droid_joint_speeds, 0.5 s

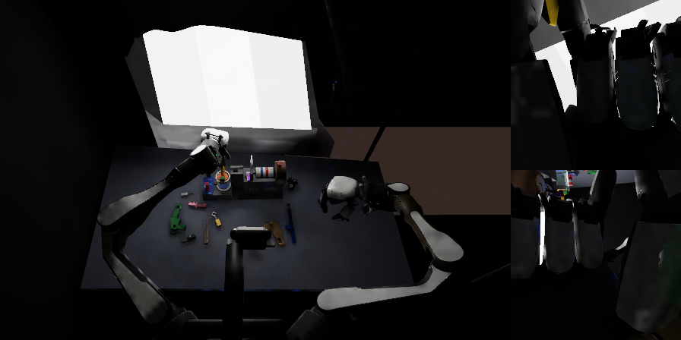R joints -36 -35 75 -74 61 23, 351 -274 174, -51 49 -71, -70 -72 0, 22, tips 29 98 70, 32 50 73, 19 75 5, 35 73 -7, 50 72 -24. L joints -5 -77 75 51 53 8, 547 110 212, 6 -49 -87, 99 12 0, 11, tips 39 -95 64, 37 -58 67, 19 -76 8, 34 -73 -5, 46 -74 -24. Camera -130 -3 1137, 57 -1 -82, 0 -100 2

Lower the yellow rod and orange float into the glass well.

[0.00, 0.00, 0.00, 0.00, 0.00, 0.00, 0.70, 0.000, 0.000, 0.000, 0.000, 0.000, 0.000, 0.000, 0.000, 0.000, 0.000, 0.000, 0.000, 0.000, 0.000, 0.000, 0.08, 0.00, 0.00, 0.05, -0.05, -0.08, 1.00, 0.000, 0.000, 0.000, 0.000, 0.000, 0.000, 0.000, 0.000, 0.000, 0.000, 0.000, 0.000, 0.000, 0.000, 0.000]
